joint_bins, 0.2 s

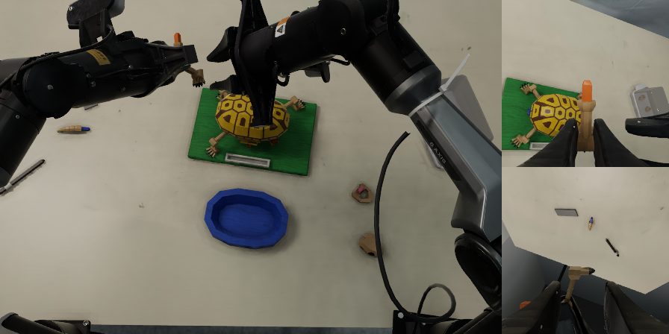R joints 32 103 -100 32 62 101, 339 40 288, 16 66 -73, -95 -9 -30, 33. L joints -19 81 -72 -28 43 -9, 353 98 293, 53 -51 -67, -9 -83 56, 12. Camera 7 -7 865, 33 1 -94, 0 -100 -1

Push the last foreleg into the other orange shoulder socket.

126 126 131 126 127 122 83 128 128 128 128 128 128 12
